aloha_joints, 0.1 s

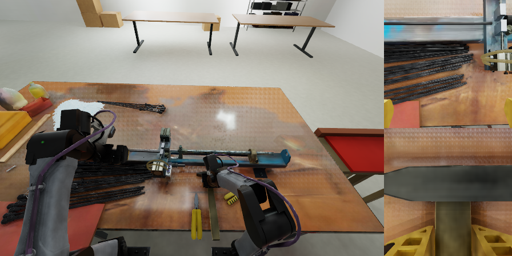R joints 18 95 46 -22 4 16, 316 -137 17, 34 4 -94, 3 -100 -3, 28. L joints 12 76 99 -84 7 11, 273 265 319, 49 -2 -87, -2 -100 2, 93. Camera -48 -24 799, 70 -2 -72, 0 -100 3
[0.205, 1.329, 1.720, -1.462, 0.123, 0.184, 1.00, 0.320, 1.653, 0.806, -0.377, 0.064, 0.277, 0.30]

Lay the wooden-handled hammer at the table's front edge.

[0.205, 1.329, 1.720, -1.462, 0.123, 0.184, 1.00, 0.317, 1.656, 0.796, -0.332, 0.122, 0.297, 0.00]
